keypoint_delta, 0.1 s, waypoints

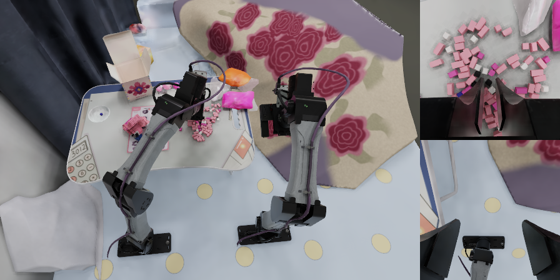R 215 675 410, -5 89 45, 100 2 6, 87. L -60 683 507, 13 71 70, 98 0 -18, 16. Camera 702, -1 87 50, 100 2 0

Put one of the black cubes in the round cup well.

R500500500 L500500500487500502513500498
